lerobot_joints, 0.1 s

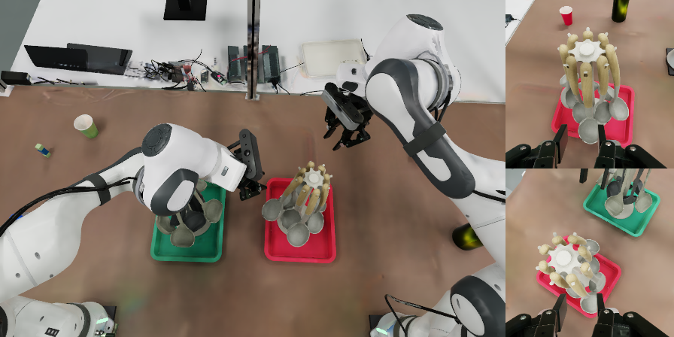R joints 61 4 -40 -84 21 83 -100, 466 -223 506, -18 27 -95, 83 55 0, 37. L joints -12 -6 -42 -113 -27 139 43, 368 -37 447, 13 -58 -81, -98 -18 -2, 37. Camera 25 -16 1267, 42 0 -91, 4 -100 2
{"right_j1.pos": 61.1, "right_j2.pos": 4.0, "right_j3.pos": -40.2, "right_j4.pos": -83.7, "right_j5.pos": 21.3, "right_j6.pos": 82.5, "right_j7.pos": -99.7, "right_grip.pos": 42, "left_j1.pos": -12.1, "left_j2.pos": -6.4, "left_j3.pos": -41.7, "left_j4.pos": -113.1, "left_j5.pos": -27.5, "left_j6.pos": 139.0, "left_j7.pos": 42.8, "left_grip.pos": 42}

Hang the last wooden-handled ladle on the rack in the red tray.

{"right_j1.pos": 63.2, "right_j2.pos": 1.1, "right_j3.pos": -39.0, "right_j4.pos": -85.4, "right_j5.pos": 17.2, "right_j6.pos": 84.3, "right_j7.pos": -93.4, "right_grip.pos": 42, "left_j1.pos": -12.1, "left_j2.pos": -6.4, "left_j3.pos": -41.7, "left_j4.pos": -113.1, "left_j5.pos": -27.5, "left_j6.pos": 139.0, "left_j7.pos": 42.8, "left_grip.pos": 42}
